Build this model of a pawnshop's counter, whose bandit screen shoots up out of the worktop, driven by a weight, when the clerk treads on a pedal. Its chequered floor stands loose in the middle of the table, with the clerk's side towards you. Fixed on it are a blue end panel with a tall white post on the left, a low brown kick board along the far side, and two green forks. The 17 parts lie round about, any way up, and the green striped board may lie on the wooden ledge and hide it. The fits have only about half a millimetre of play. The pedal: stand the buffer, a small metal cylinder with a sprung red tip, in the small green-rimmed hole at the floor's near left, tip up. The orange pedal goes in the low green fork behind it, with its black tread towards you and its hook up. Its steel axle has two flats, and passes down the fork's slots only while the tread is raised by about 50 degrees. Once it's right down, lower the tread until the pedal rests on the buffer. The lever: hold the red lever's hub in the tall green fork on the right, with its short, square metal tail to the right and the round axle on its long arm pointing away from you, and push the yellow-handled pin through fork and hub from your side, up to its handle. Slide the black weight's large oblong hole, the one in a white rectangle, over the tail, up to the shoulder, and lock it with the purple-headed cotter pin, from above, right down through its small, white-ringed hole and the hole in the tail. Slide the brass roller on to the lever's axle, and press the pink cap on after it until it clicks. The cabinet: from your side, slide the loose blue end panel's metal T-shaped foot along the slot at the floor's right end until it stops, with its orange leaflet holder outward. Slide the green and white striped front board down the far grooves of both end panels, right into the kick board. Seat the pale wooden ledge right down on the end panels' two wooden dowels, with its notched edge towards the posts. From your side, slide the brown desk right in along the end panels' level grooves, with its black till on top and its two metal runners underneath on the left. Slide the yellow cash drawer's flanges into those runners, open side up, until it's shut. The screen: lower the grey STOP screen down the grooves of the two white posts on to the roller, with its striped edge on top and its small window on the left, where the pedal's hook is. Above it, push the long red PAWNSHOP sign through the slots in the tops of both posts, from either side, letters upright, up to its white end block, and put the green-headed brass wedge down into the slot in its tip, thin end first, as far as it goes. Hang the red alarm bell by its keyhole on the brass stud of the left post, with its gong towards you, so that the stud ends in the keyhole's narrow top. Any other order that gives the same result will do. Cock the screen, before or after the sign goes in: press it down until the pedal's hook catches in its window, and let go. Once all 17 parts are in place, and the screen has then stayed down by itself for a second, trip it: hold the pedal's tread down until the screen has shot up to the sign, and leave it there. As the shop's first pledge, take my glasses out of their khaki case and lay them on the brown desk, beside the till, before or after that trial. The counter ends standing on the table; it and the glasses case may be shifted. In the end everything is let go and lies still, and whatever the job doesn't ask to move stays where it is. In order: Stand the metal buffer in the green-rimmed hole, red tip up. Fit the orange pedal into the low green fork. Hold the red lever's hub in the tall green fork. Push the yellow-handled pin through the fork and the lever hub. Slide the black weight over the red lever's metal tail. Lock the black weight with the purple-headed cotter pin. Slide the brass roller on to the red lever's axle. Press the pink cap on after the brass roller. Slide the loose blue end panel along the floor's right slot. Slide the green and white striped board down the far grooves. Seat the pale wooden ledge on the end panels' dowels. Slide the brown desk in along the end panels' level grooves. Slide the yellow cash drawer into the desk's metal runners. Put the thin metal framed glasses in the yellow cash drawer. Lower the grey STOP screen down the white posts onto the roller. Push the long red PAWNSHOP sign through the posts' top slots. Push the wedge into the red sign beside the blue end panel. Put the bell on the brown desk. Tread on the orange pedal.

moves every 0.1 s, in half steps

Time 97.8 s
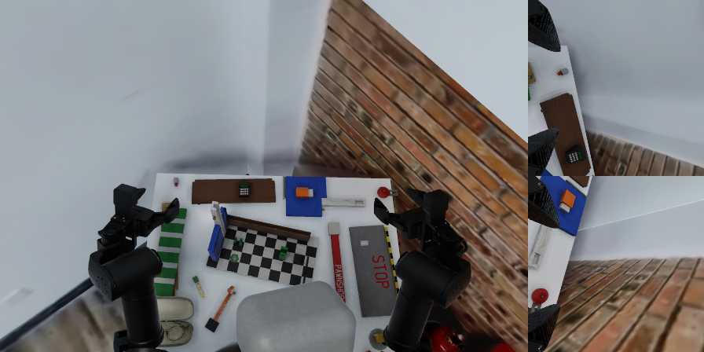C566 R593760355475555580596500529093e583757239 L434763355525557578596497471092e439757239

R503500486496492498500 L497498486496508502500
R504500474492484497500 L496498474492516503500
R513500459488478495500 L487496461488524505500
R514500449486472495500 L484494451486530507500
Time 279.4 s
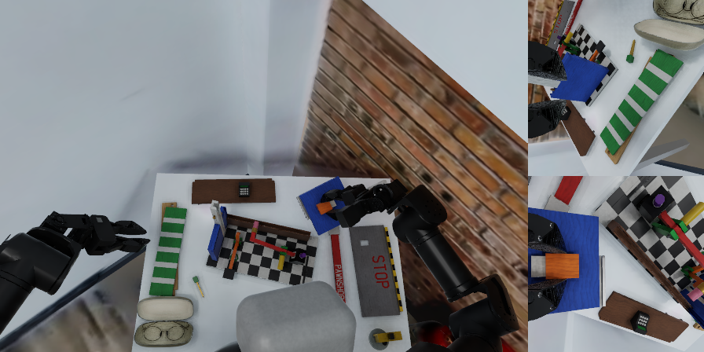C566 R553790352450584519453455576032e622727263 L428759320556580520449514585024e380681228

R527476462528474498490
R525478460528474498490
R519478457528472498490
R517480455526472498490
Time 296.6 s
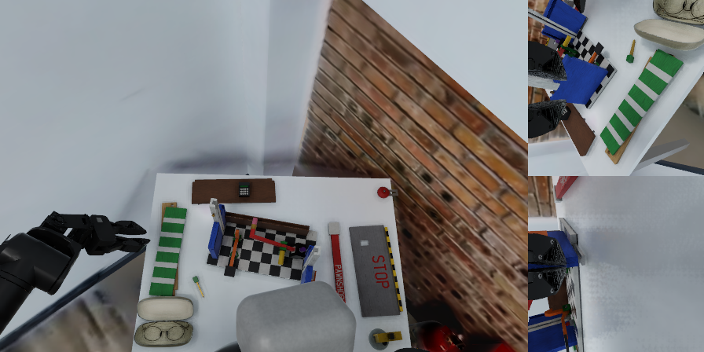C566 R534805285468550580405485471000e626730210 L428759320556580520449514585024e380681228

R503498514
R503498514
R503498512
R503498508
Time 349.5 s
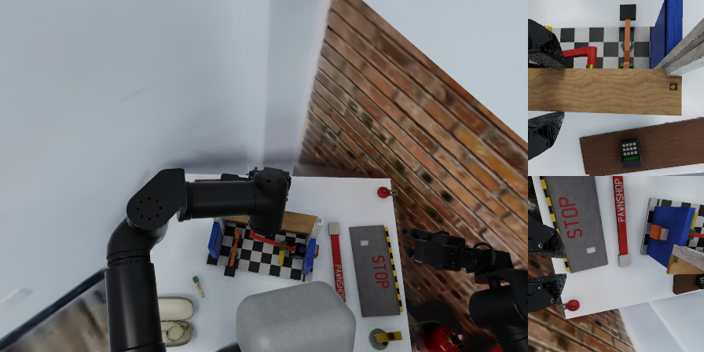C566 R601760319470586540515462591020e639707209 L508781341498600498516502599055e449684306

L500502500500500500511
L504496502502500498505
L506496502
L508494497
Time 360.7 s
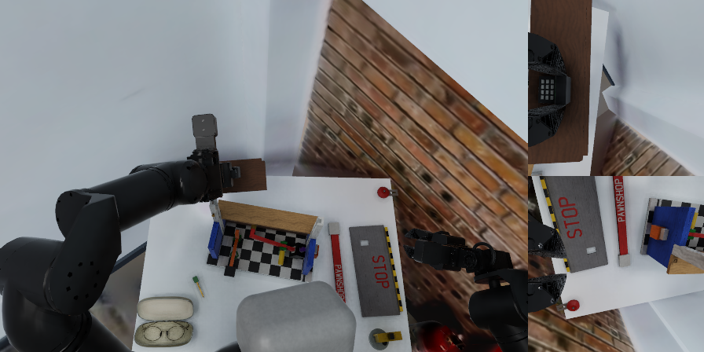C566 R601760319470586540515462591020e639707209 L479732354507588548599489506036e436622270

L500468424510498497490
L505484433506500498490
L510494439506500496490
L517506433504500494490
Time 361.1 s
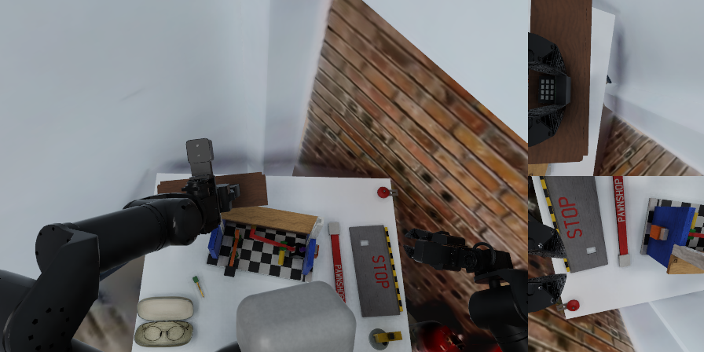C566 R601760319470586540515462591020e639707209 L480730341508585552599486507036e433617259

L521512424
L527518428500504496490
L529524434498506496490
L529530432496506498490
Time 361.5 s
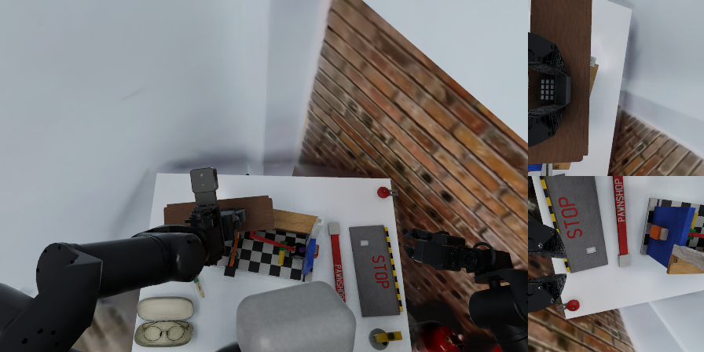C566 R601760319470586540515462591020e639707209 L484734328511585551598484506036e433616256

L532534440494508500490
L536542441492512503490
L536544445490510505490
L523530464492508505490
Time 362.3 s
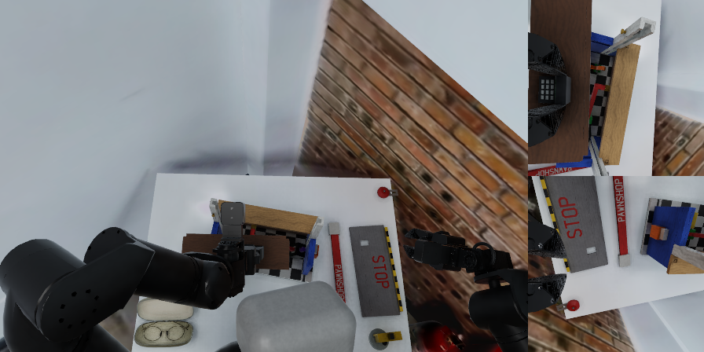C566 R601760319470586540515462591020e639707209 L495749310512591541599488497036e441619268

L524532470494508502490
L529542464490508505490
L535554451486512507490
L524534470494508504490
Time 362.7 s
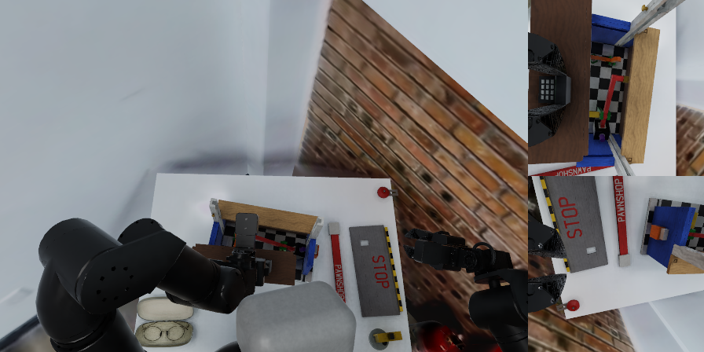C566 R601760319470586540515462591020e639707209 L500758303511593534599491491036e449624276

L524536474494506504490e523534544
L528544474490508507490e526544554
L532548472488508505490
L525532482492504503490
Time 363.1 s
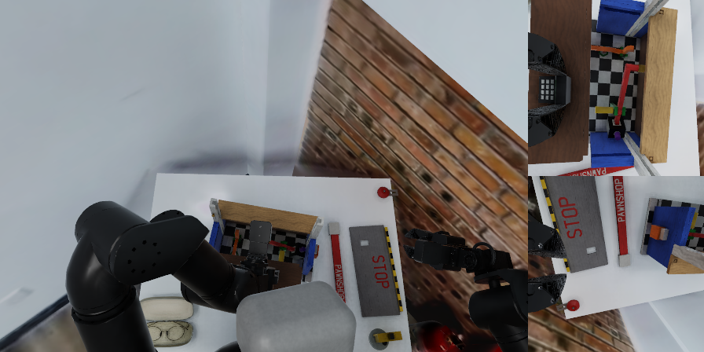C566 R601760319470586540515462591020e639707209 L504765299509595529599494487036e454630284

L519526491494504502490
L518524499496502504490e506534532
L514522501496502504490e500536532
L516518497
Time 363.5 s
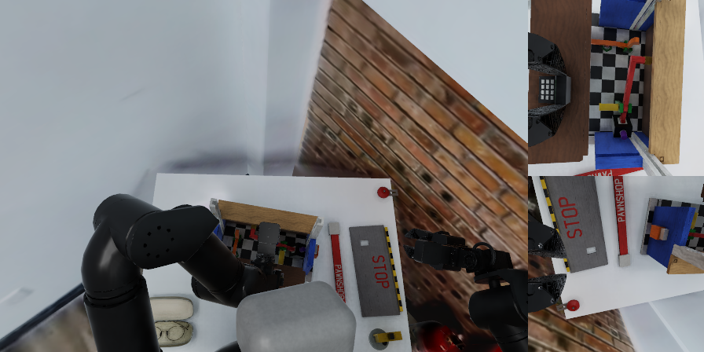C566 R601760319470586540515462591020e639707209 L507770298507596526599497486036e457636290

L512514499498500500490
L508510499
L506506506498502500490e491514511
L507504510e487514511
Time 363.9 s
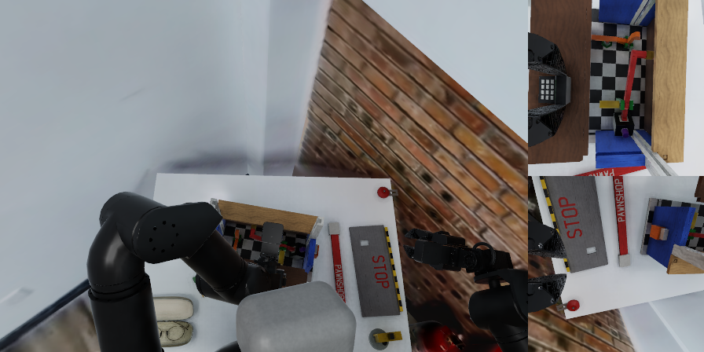C566 R601760319470586540515462591020e639707209 L509772298507597525599497485036e458639292

L505504514
L505504510
L503502508
hold
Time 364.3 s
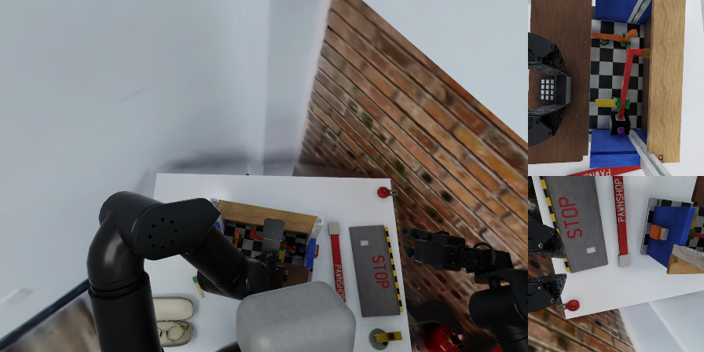C566 R601760319470586540515462591020e639707209 L510773300507597524599497485036e457640293

hold
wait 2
L500500502500500502490
L500500506500500504490
L503500508
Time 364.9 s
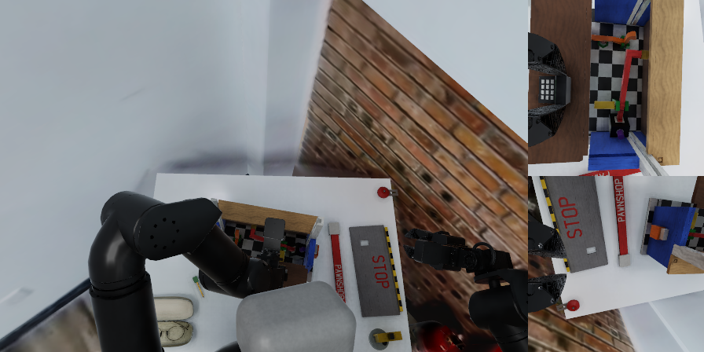C566 R601760319470586540515462591020e639707209 L509773301505597524599498485036e458640293

L505498508500500502490
L502498504
L502498502e494506504
Le492506505
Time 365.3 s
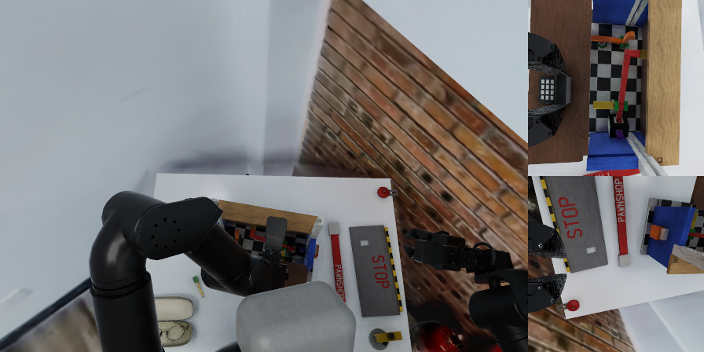C566 R601760319470586540515462591020e639707209 L510773301504597524599500485036e458640293

L502498502
L502498502
L502498502
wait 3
L502500504498502500490
L502502506
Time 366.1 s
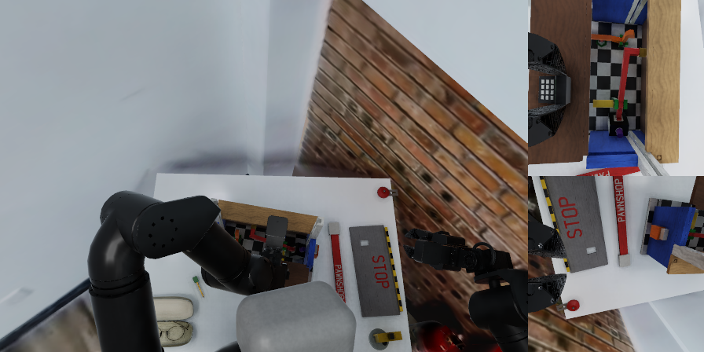C566 R601760319470586540515462591020e639707209 L510773302505597524599499484036e457641293

L501502508
L498502504
hold
L498502502
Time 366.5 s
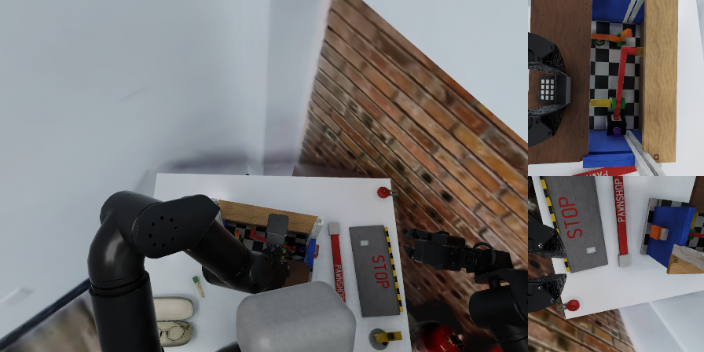C566 R601760319470586540515462591020e639707209 L511773303505597523599499484036e457641293

L498504504
L498504506
L499502508
L501502510
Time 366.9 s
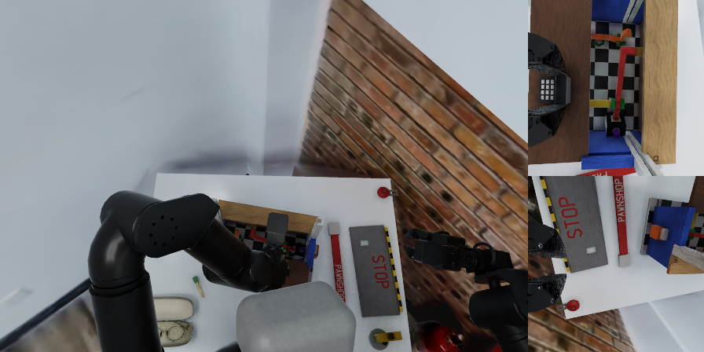C566 R601760319470586540515462591020e639707209 L511773303505597523599499484036e457641294

L501502508
L500502506
L498500504
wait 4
L500500504
L500502506498500502490
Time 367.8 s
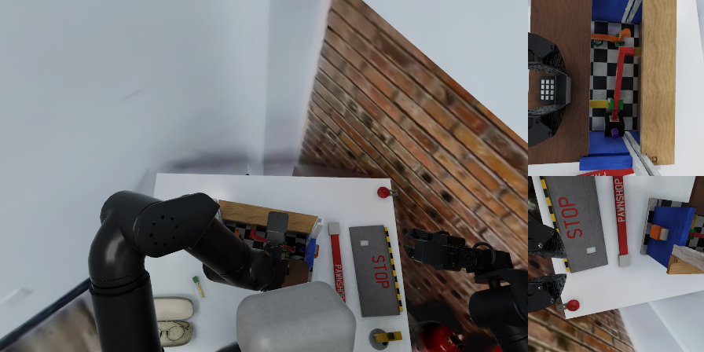C566 R601760319470586540515462591020e639707209 L510774304505597523599499484036e457641294

L500500506
hold
hold
hold
L500502506
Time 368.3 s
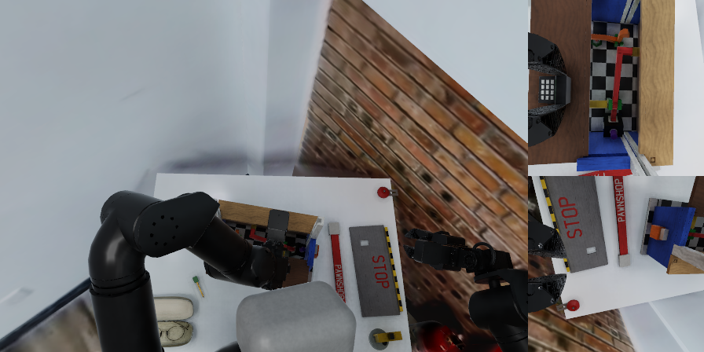C566 R601760319470586540515462591020e639707209 L511774305504597522599500484036e457641294

L501502514
L503502520
L503500520
L503500518
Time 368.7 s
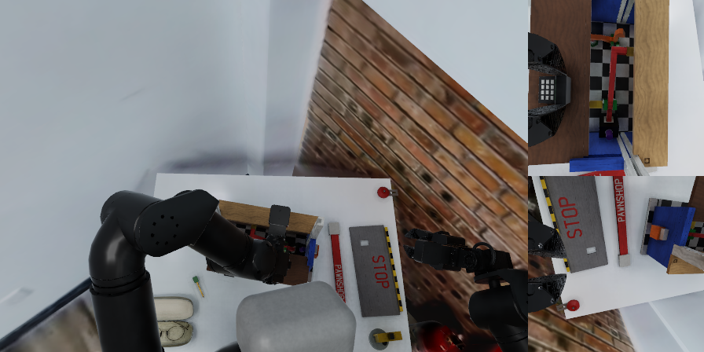C566 R601760319470586540515462591020e639707209 L511774307503598522599500484036e457642294

L503500518
L504500522
L504500526
L504500530
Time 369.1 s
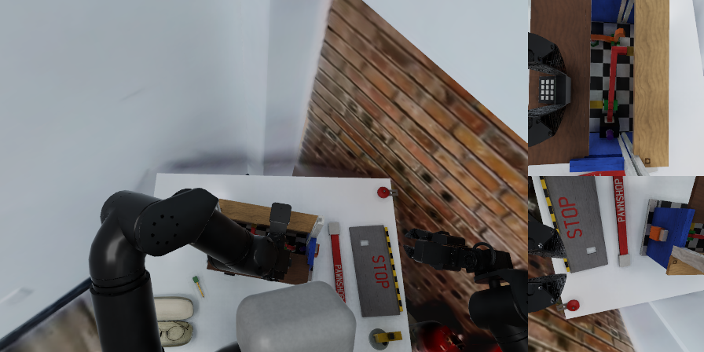C566 R601760319470586540515462591020e639707209 L511774309503598521599500483036e457642294

L504500530
L501500518
L503500512
L503500512
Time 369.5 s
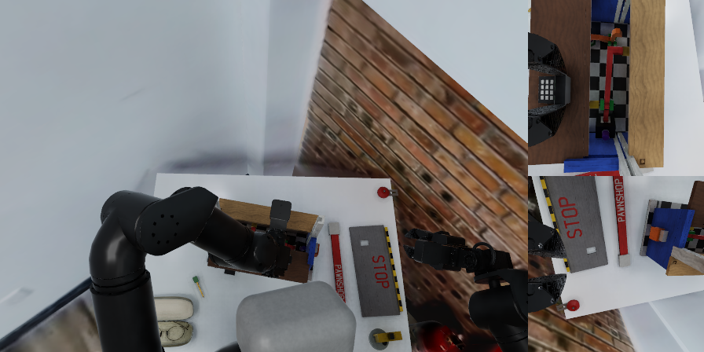C566 R601760319470586540515462591020e639707209 L512774310503598521599500484036e456642294

L501500512e492508505
L501500512e492508505
L503500512
L503500512
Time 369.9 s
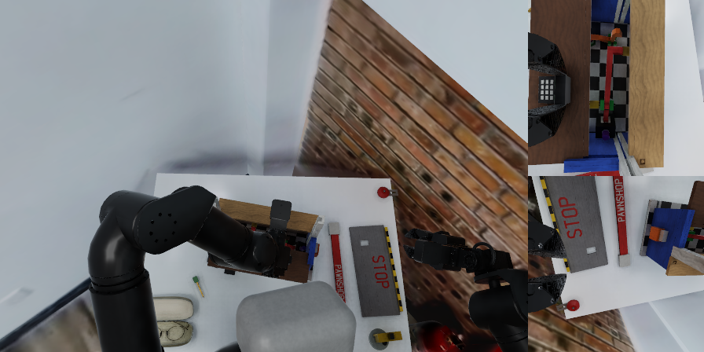C566 R601760319470586540515462591020e639707209 L512774310503598521599500483036e456643295

L503500512
L503500512
L501500512
L501500512
L503500512
L501500512
L503500520
L504500530500500500490
L507500540
L508500548
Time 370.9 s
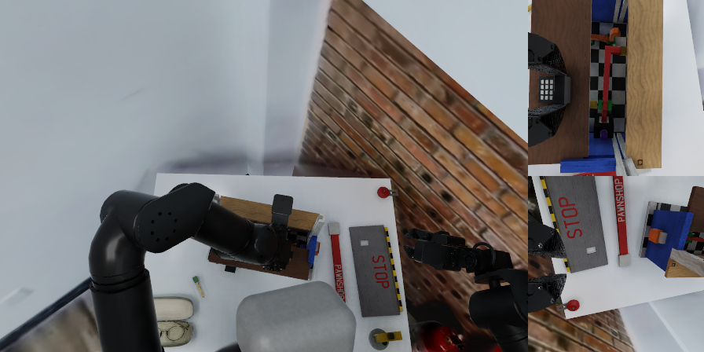C566 R601760319470586540515462591020e639707209 L512774314503598520599500483036e456644295

L505498544
L504500530500500500490
L504500524
L504498524
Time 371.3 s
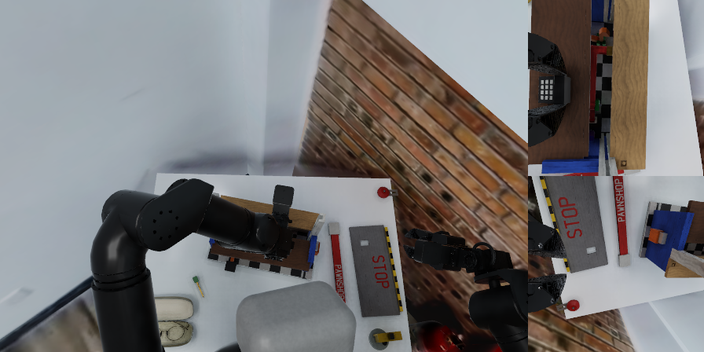C566 R601760319470586540515462591020e639707209 L513774320503598520599500483036e456645296

L503500520
L503500518500500500490
L503500516
L503500516
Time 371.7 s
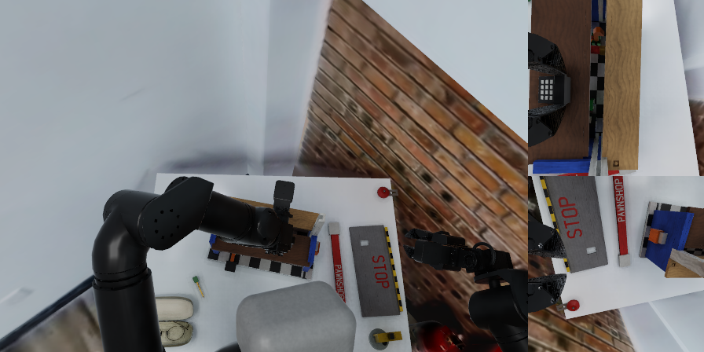C566 R601760319470586540515462591020e639707209 L514774322503598520599500483036e456646296

L503500516
L501500510
L500500506
hold
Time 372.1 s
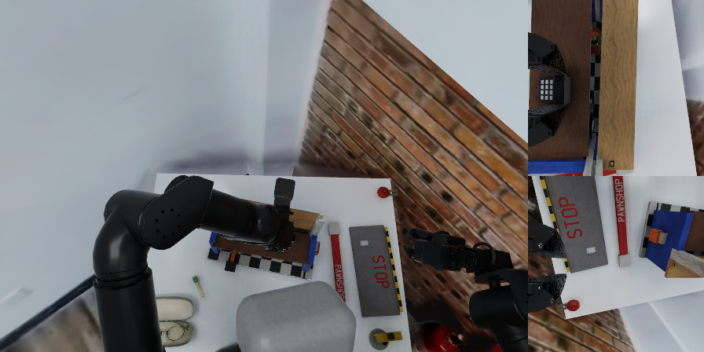C566 R601760319470586540515462591020e639707209 L514774324503598520599500483036e456646297

hold
L500500500498502502490
L500500496
L500500494496502500490
L499500492
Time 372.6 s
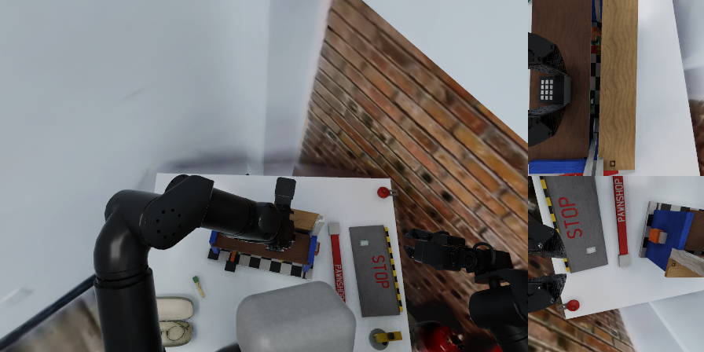C566 R601760319470586540515462591020e639707209 L514774323503598518598500482036e456646297

L500500494
L500500494
L500500496
L500500496
L500500494
L500500494
L500500496
L500500496
L500500494
L500500494
L500500496
L500500496
L500500494
L502500500498502500490
L502500506
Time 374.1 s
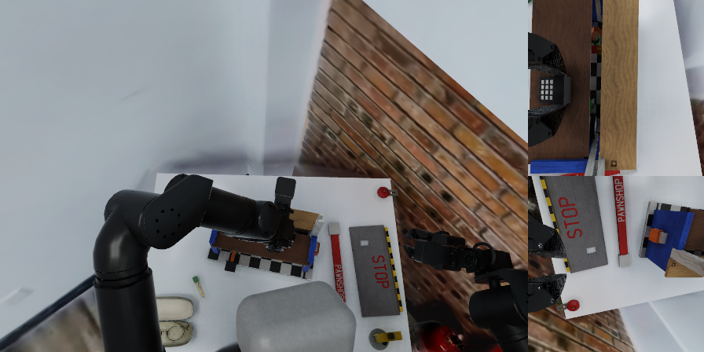C566 R601760319470586540515462591020e639707209 L514774323503598517598500482036e456646297

L502500506
L503498512500500500490
L503498516
L505498518
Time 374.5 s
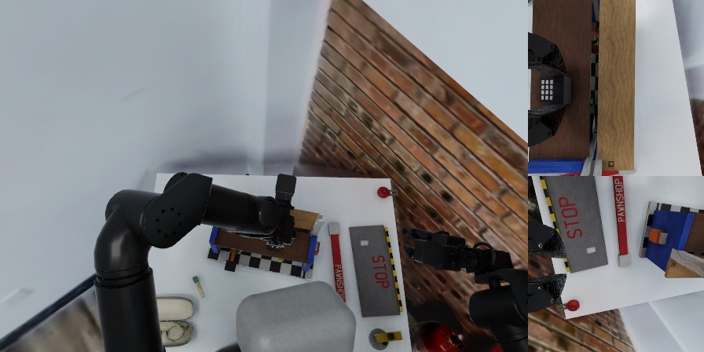C566 R601760319470586540515462591020e639707209 L514774325503599517598500481036e456647297

L503500512e494512506
L502500506e492510507
L502498504
L502498504
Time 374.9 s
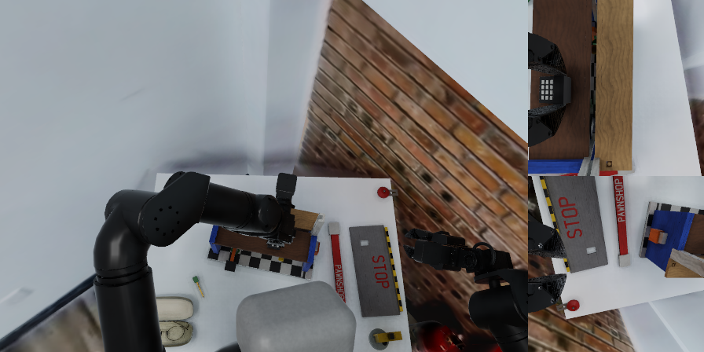C566 R601760319470586540515462591020e639707209 L514774325502599516598501481036e455648298

L502498504
L502500504
L502500504
L502498504
L502498504
L502500504
L502500504
L502498504
L502498504
L502500504
L502500504500500500514
L502498504500500500512
L502498504500500500511
L502502494
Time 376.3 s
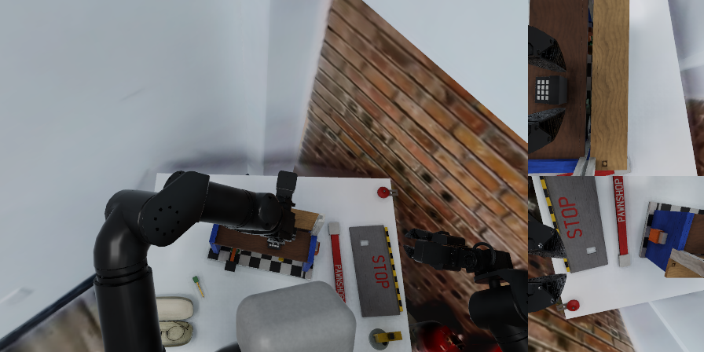C566 R601760319470586540515462591020e639707209 L514773327502598517598501482046e455648298

L502502494
L501502492
L499504492
L499504492
L499504492
L499504492
L499504492
L499502492
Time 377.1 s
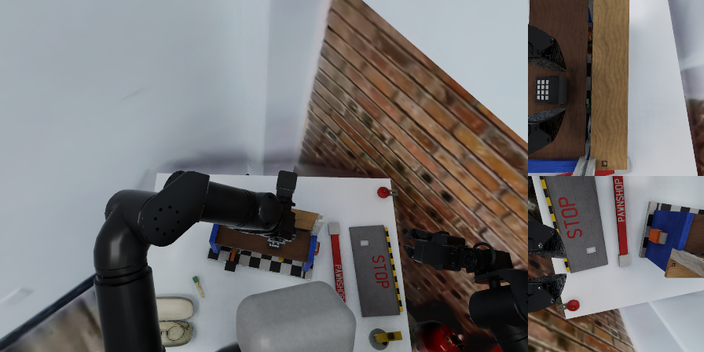C566 R601760319470586540515462591020e639707209 L514773327503599517598501481047e455648298

L500502494
L500502496
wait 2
L500488496
L500474494
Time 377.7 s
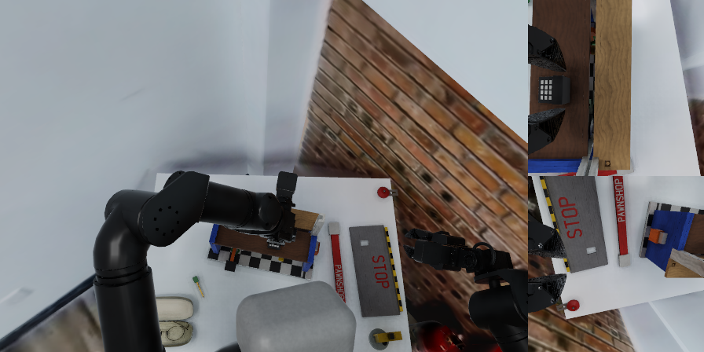C566 R601760319470586540515462591020e639707209 L514772326502599516598501481047e455648297

L498460494498496496500
L495454492495494492500
L487462493489488489500
L485470491485482483500
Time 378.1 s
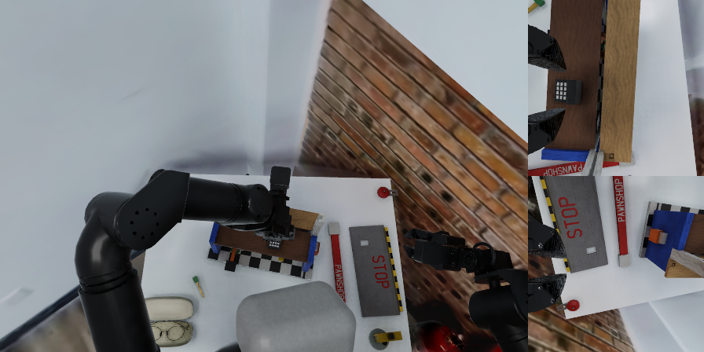C566 R601760319470586540515462591020e639707209 L513765323507599510599494487047e448645295

L484484497487482483500
L484494499489484487500
L486500495489486489500
L486500495489486489500
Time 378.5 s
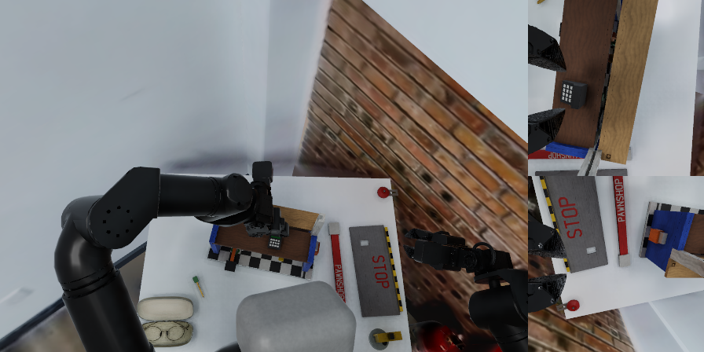C566 R601760319470586540515462591020e639707209 L510764323516599504599484499047e439646294

L486500495487486489500
L486500495487486489500
L486500501489486487500e479500493
L486500499489486487500e483496491
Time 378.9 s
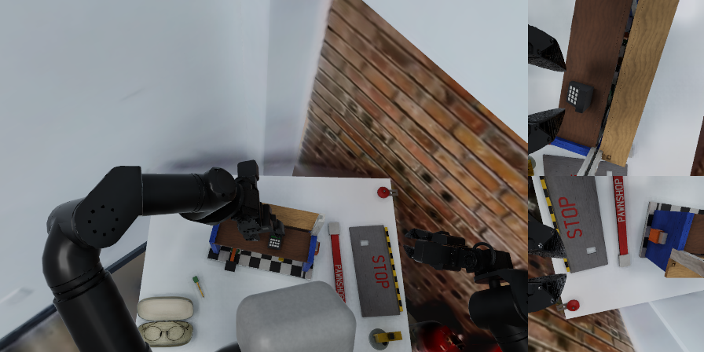C566 R601760319470586540515462591020e639707209 L508764321525597497596475510047e433648294

L478500502485482485500
L476498500481476481500
L472500500478472480500
L474500496478474478500
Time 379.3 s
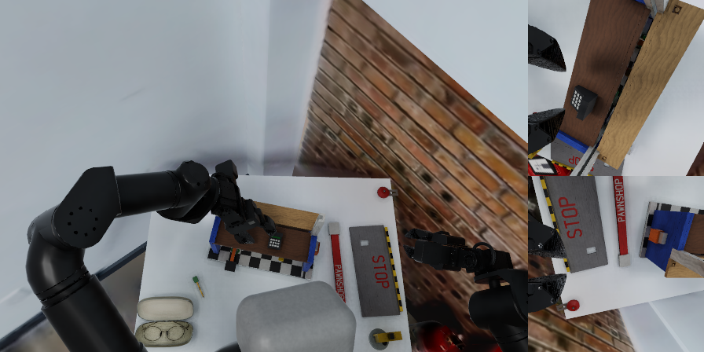C566 R601760319470586540515462591020e639707209 L504763320539591489589465528047e424652292

L472500498478474478500
L472500498478472478500
L474500498478472478500
L474502496478474478500
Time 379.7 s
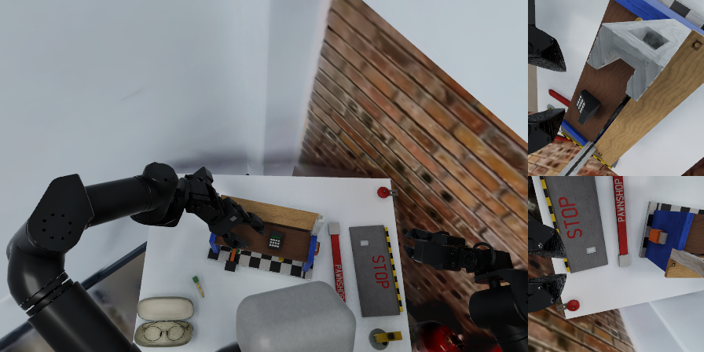C566 R601760319470586540515462591020e639707209 L500763319556581484576458549047e413659288

L472502498478474478500
L472500498478474480500
L472500498476474480500
L474500498476474478500
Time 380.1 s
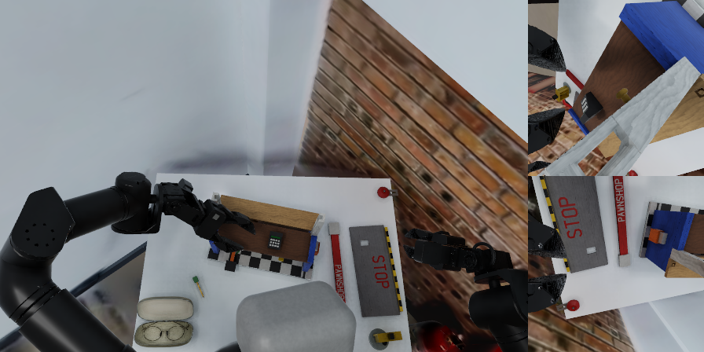C566 R601760319470586540515462591020e639707209 L495762318571569483559457568047e405667284

L472504498478474478500
L472504496478474480500
L472502496478474480500
L472502496478474478500
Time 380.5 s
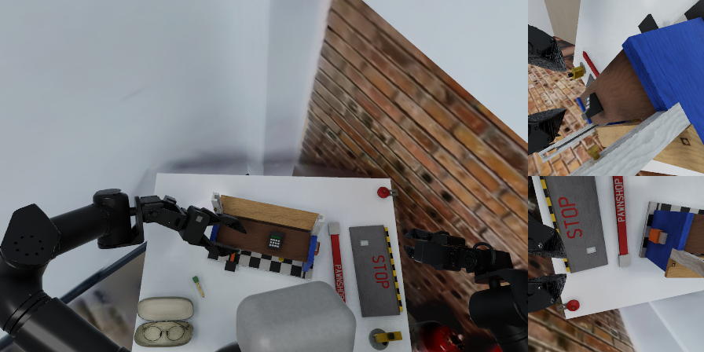C566 R601760319470586540515462591020e639707209 L491761317583554487539461583047e398675278

L470504496476472480500
L470504496477472482500
L470502496477472484500
L470502496477472486500
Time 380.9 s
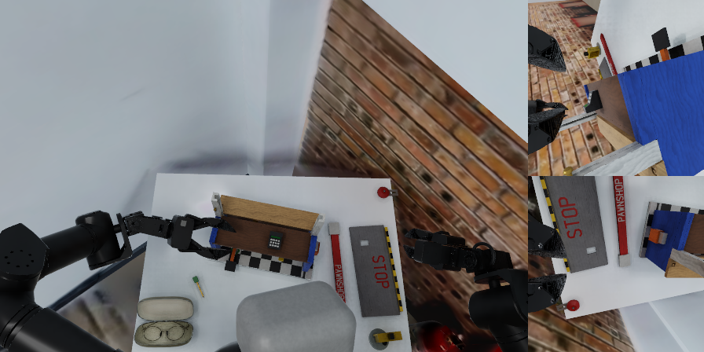C566 R601760319470586540515462591020e639707209 L485761318591541497516471594047e392680272

L473502494477474490500
L477502494481478491500
L482498497485482493500e474518452
L488500499492488497500e481516463
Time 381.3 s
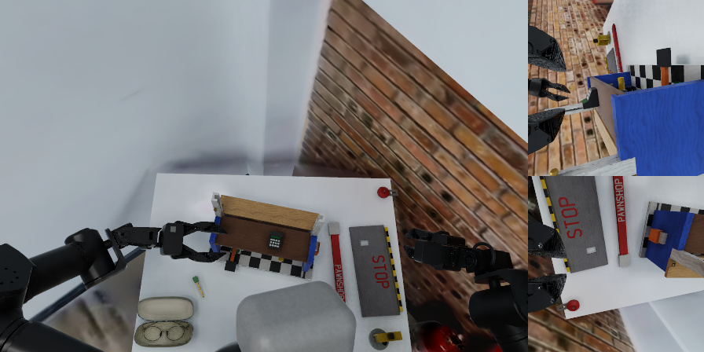C566 R601760319470586540515462591020e639707209 L481762317593537505501483599047e388683264

L492494501494490494500
L492494501492488495500
L488500499488486495500
L488498497488486495500
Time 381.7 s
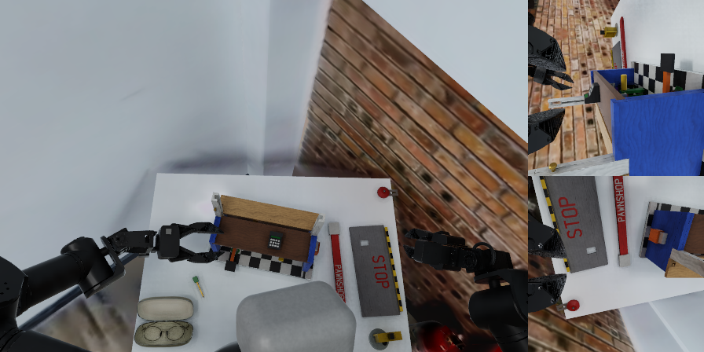C566 R601760319470586540515462591020e639707209 L479761317593534510493489599047e386684260

L490500497492490497500e487514465
L494498498498496498500e492512477
L500496502
hold
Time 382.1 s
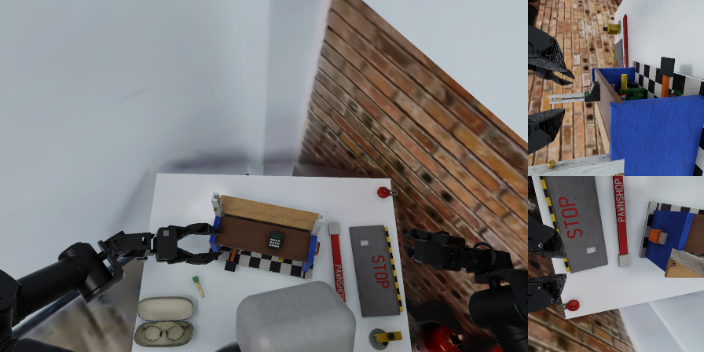C566 R601760319470586540515462591020e639707209 L478762317593533513489492599047e384686255

hold
hold
L488498499490486495500
L478498500479474489500
L472498496475470488500
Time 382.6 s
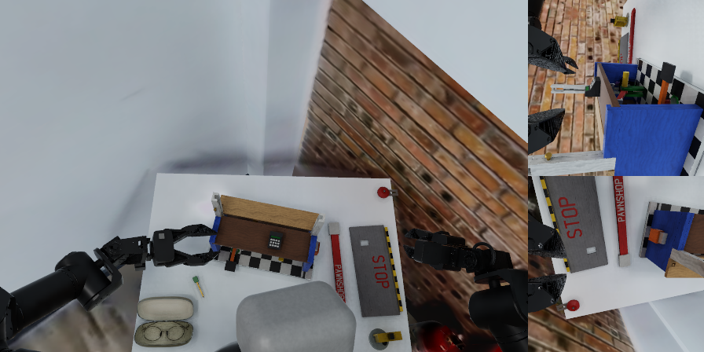C566 R601760319470586540515462591020e639707209 L475762317593531521477502597047e383689248

L472496496477470488500
L472494498479470488500
L472492498477470488500
L472488502479468488500
